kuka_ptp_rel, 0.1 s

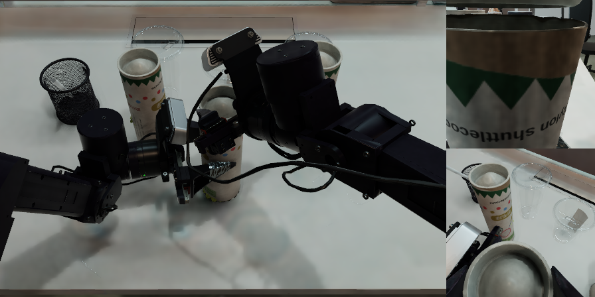R joints 37 100 84 -13 0 -1, 425 17 225, 68 53 -51, 61 -79 -1, 66. L joints -17 125 62 57 61 6, 427 18 117, 21 -98 -5, -98 -21 0, 65. Camera -4 9 702, 59 1 -81, 1 -100 -1

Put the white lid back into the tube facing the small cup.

R: PTP_REL {A1 -0.03, A2 0.13, A3 -0.83, A4 1.04, A5 -0.02, A6 -0.02}
R: GRIP(24.9)
L: PTP_REL {A1 0.00, A2 0.00, A3 -0.01, A4 -0.02, A5 -0.09, A6 -0.12}
L: GRIP(23.6)
